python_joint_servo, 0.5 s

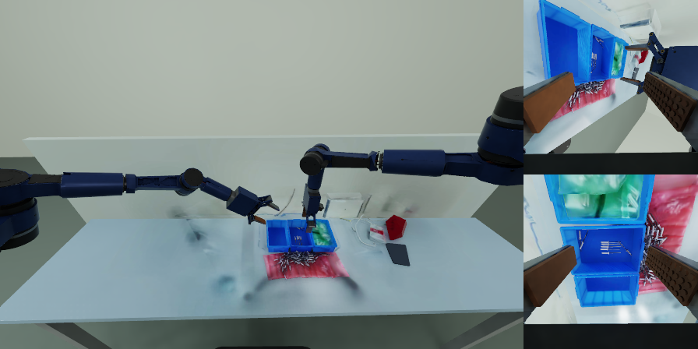R joints 2 67 -67 -80 -76 -31, 532 -186 116, 0 0 -100, -100 3 0, 75. L joints 10 59 -73 39 -29 151, 514 -37 183, 12 -77 -63, 10 -62 78, 74. Torso joints 30. Base. Camera 18 1 696, 84 0 -54, 0 -100 0
right.servo_j([0.027, 1.175, -1.164, -1.393, -1.333, -0.539])
right.gripper.move(0.075)
left.servo_j([0.171, 1.028, -1.273, 0.688, -0.503, 2.632])
left.gripper.move(0.074)
torso.move(0.030)
base.move(0.000, 0.000, 0.000)

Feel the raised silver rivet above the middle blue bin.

finish()
